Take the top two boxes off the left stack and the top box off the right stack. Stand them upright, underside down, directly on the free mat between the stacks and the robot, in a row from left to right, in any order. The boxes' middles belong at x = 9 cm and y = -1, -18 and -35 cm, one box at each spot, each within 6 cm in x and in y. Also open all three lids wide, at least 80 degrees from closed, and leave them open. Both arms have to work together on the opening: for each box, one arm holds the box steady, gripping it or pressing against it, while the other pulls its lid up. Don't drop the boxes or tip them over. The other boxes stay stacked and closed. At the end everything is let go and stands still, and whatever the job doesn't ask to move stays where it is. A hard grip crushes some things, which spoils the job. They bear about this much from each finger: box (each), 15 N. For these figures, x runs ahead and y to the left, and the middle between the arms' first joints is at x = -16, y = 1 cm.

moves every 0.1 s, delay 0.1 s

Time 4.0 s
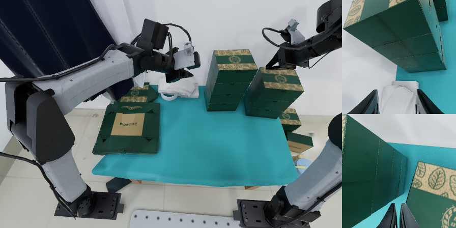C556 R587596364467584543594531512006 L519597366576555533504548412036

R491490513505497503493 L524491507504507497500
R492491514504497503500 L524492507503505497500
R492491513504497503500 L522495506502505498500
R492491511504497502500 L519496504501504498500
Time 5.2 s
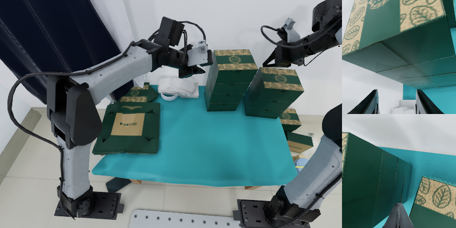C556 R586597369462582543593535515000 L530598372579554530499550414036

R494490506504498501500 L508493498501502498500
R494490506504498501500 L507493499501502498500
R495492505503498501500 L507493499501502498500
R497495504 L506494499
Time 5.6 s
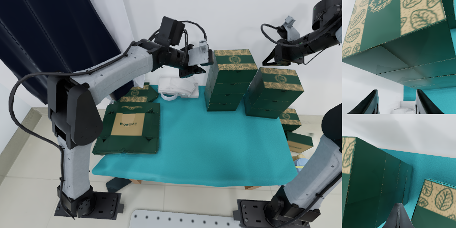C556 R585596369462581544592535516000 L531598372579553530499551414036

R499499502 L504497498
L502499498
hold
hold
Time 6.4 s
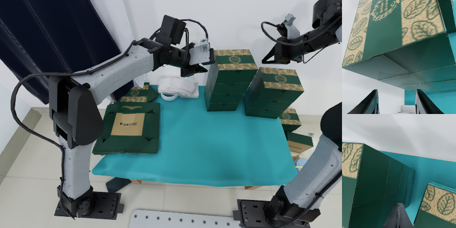C556 R584594371461580545592535518000 L533597372580552529498551414036

R476503496 L515502501
R476505492 L516502501
R484498490499503499500 L513502501
R490491490500504499500 L510500501
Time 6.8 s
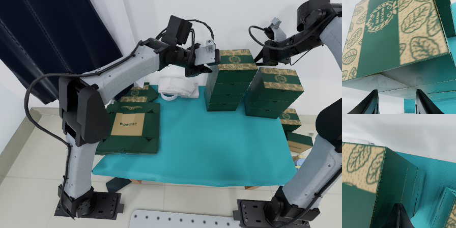C556 R576598372458580543591536521000 L538597371581552527496551414036

R495489491501504499500 L508500502
R492490492501503499500 L509500502
R491490491 L508500500
R490490490 L506500499
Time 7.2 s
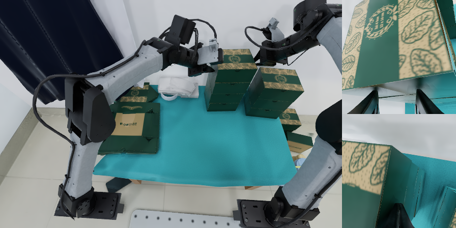C556 R576598372462581544592534518000 L539597372581552528496551414036

R489489490 L506500498
R489489490 L505500498
R489485489501499503500 L505495498
R489481488501499503500 L505491497
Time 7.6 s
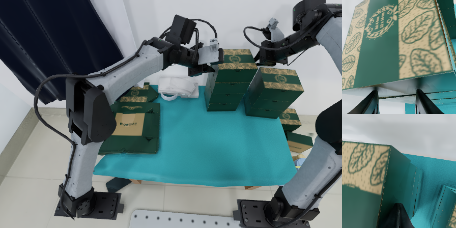C556 R576598372464582544593532517000 L540597372580552528496551414036

R489478489501499503500 L505484496
R489474490502498503500 L505478496
R489469493503498503500 L505473496
R489468493504498503500 L505472496502500498500
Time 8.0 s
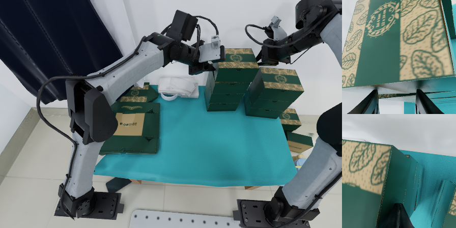C556 R576595370464583543593533515000 L539594371579554527496550413036

R489476496503498503500 L506480496
R489485497502497503500 L506490497
R488489497501497503500 L506497498
R488492497501497504500 L506500497
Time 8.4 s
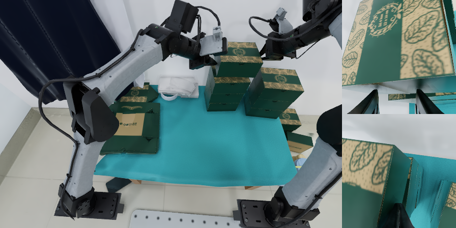C556 R576589369465582545594532515000 L540588371580553528497551414036

R488494498501497504500 L505499497
R488494498501497504500 L505498497
R488494498500497504500 L505498497
R488494498501497504500 L505498497
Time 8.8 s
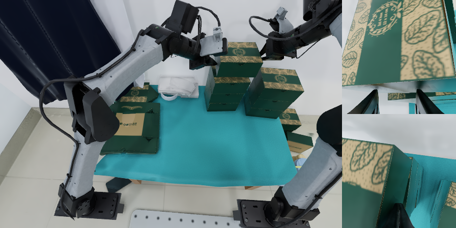C556 R576589369465582545594531515000 L540589371580553529497551414036

R489496499501497504500 L504498497
R489499497499497504500 L504498497
R489499498499497503500 L504498497
R489499498500497503500 L504498497
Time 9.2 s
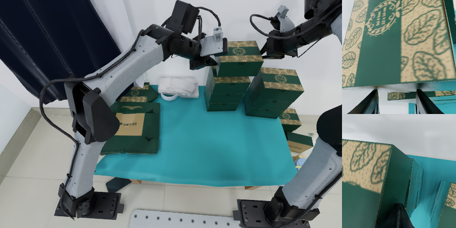C556 R576588369465582546594531515000 L540589371579553529497551414036

R490499499500497503500 L504498497
R490500497499497503500 L504498497
R490500497499497503500 L503498497
R489500498499497503500 L503498497
R490500498499497503500 L504498497
R490500498500497503500 L504498497
R490499499500497503500 L503498497
R489500497499497503500 L504498497
R497500484499497503500 L510497484
R504500471499498503500 L517497472500502500500
R508499461499498504500 L521496462
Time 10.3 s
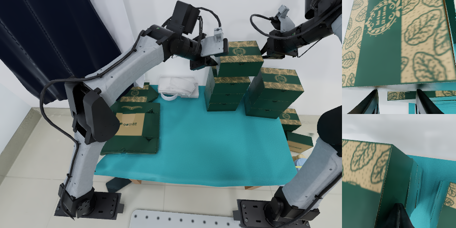C556 R577588368466582546594531514000 L541590371579554529497551414036

R510494458501497504500 L522486454501502499500
R510494458502496504500 L520475451503502498500
R511499461501496504500 L520470450503503497500
R514504461500497503500 L521469448502504496500
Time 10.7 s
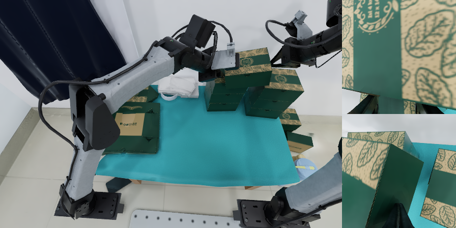C556 R582586355466581547594532513000 L547595361575559531497550413036

R515506460499497503500 L522472447502505496500
R515506461499497503500 L521472448501505496500
R515505461499498503500 L521472447502505496500
R515506460500497503500 L520472446501505496500
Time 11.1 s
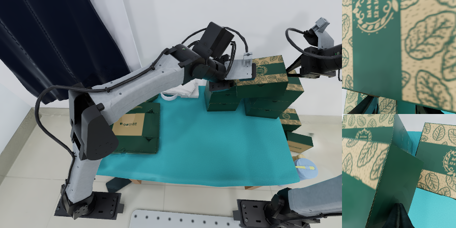C556 R589585343467581548594531513000 L554595349573560532496550414036

R514507462500497504500 L519473448501506496500
R514513463500497504500 L519480449501506496500
R514520465500497504500 L518487451501505496500
R513523467500497503500 L517491454501505496500
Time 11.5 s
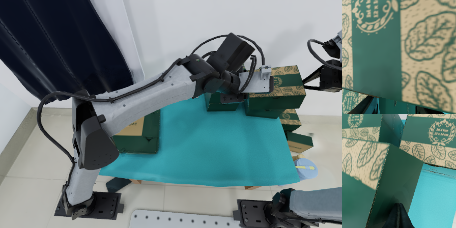C556 R595586330467581548594532512000 L560595337572562533495551414036

R511530471500497503500 L516499458501505496500
R510535474500497503500 L514505463500506496500
R508537477500497503500 L512507466500506496500
R508538478500498503500 L512509467500505496500
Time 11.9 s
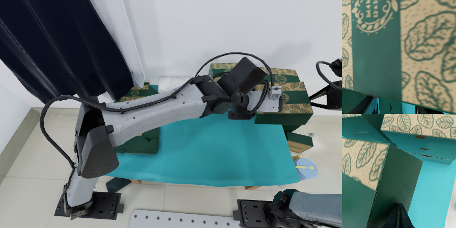C556 R600595322466581548594532512000 L565603328570563534495552415036

R510540477500498503500 L514511468500505497500
R509539477500499503500 L514512469500505497500
R509540477500499503500 L515518471500505498500
R507541475500499503500 L514528473499504499500
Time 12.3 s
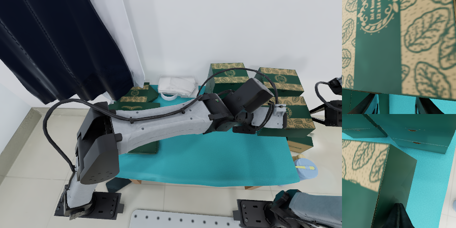C556 R605606317466581548594532512000 L569609321571561534494553415036

R506540474499499504500 L513533477498503500500
R504541474499498504500 L511540480498502502500
R503542475499498504500 L510543482498501502500
R502543476499498505500 L509543483499501503500
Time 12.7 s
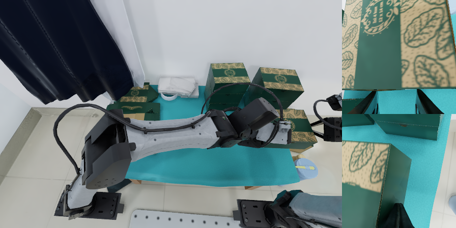C556 R610617311468581550595530512000 L574618314573560533494553416036

R498548479498498506500 L505547486498501503500
R495549483497499507500 L502546490499502502500
R492546484497499507500 L499544492498503502500
R491537484496500507500 L498534493498503503500
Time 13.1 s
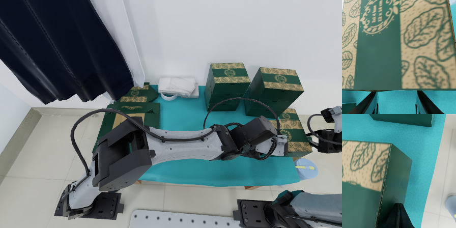C556 R613629308468580551595529515000 L576631311572561534495553416036

R490532485496501507500 L498528493499503502500
R491530486496501506500 L499523494499504501500
R490528485495501507500 L498520493499504502500
R490526485495501507500 L498519493499504502500
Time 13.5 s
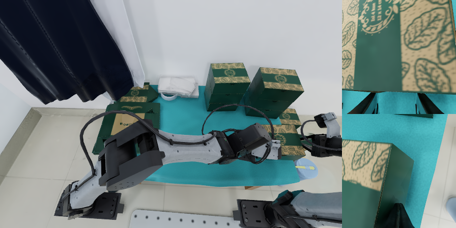C556 R613635308468580551595528516000 L576638311571561535496553415036

R490525485495502507500 L498517493499504501500
R490525485495502506500 L498516493499505501500
R490522484495502507500 L498513493499505501500
R490521485495502507500 L498513493499505501500
